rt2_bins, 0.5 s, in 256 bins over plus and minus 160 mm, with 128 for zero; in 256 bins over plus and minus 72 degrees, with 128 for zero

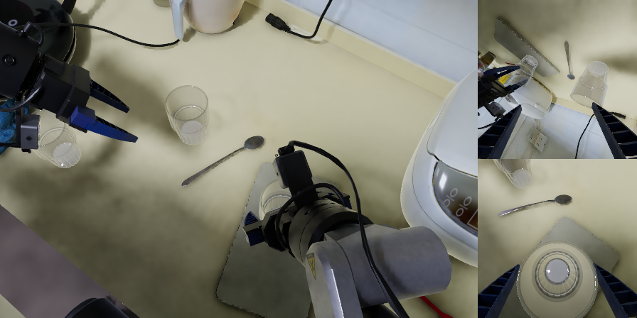R 377 -133 95, 33 47 -82, 82 -58 0, 101. L 329 145 182, 35 -65 -68, 47 75 -47, 101. Camera 155 -199 717, 37 26 -89, 57 -82 0

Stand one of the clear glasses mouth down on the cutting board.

0 128 128 128 128 128 128 102 128 128 129 126 131 132 2
